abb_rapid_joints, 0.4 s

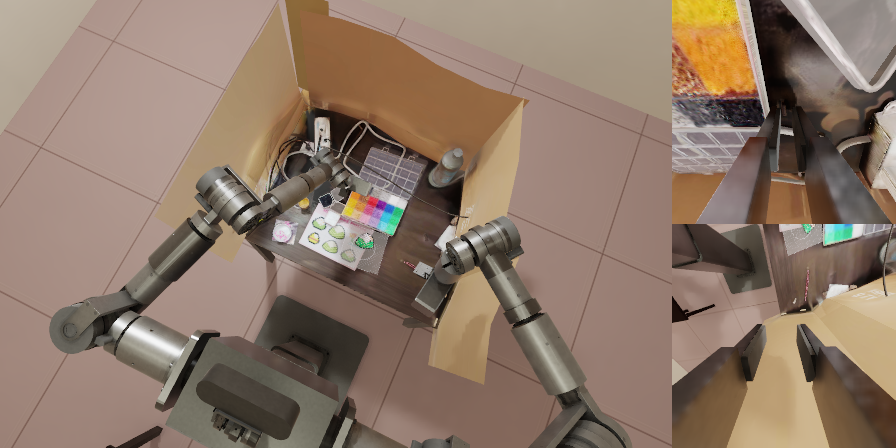R joints 52 82 -33 -77 142 92 -29, 375 -238 431, -3 -10 -99, 98 -18 -1, 25. L joints -15 112 89 -47 6 -38 -27, 662 82 22, 34 1 -94, -1 100 1, 9. Camera 192 -77 1407, 22 10 -97, 42 -91 0
T_ROB_R: MoveAbsJ [51.6,81.7,-33.2,-76.5,141.6,92.3,-29.4], vmax, fine, tool0;
T_ROB_R: g_MoveTo 25.3;
T_ROB_L: MoveAbsJ [-14.9,111.7,89.1,-47.3,5.6,-38.4,-26.5], vmax, fine, tool0;
T_ROB_L: g_MoveTo 9.1;

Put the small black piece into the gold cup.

T_ROB_R: MoveAbsJ [52.0,81.5,-33.1,-76.6,141.6,92.3,-29.3], vmax, fine, tool0;
T_ROB_R: g_MoveTo 26.4;
T_ROB_L: MoveAbsJ [-13.9,111.0,88.0,-46.0,6.9,-38.8,-27.0], vmax, fine, tool0;
T_ROB_L: g_MoveTo 8.8;
